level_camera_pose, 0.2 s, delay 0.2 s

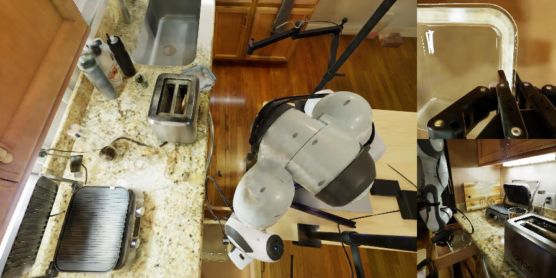R 97 979 -56, -29 96 1, 96 29 -4, 9. Camera 859, 0 91 40, 100 0 0
R524745236471596501596529496009

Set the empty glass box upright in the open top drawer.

R525745236472596501596528496003
